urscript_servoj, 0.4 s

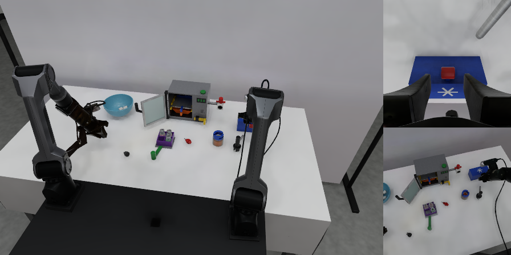R joints -10 126 -78 10 22 -17, 497 -328 89, 47 2 -88, -3 100 0, 41. L joints 16 110 -46 -52 25 57, 337 325 61, 31 -28 -91, -6 95 -31, 21. Camera -498 -229 888, 75 13 -65, 18 -98 0
servoj([-0.1765, 2.1970, -1.3655, 0.1826, 0.3771, -0.2943]) # right
rq_move(151) # right
servoj([0.2799, 1.9261, -0.8076, -0.9017, 0.4368, 1.0026]) # left
rq_move(201) # left

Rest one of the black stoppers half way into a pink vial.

rq_move(148) # right
servoj([0.2227, 1.9015, -0.7867, -1.0156, 0.5610, 0.7220]) # left
rq_move(214) # left
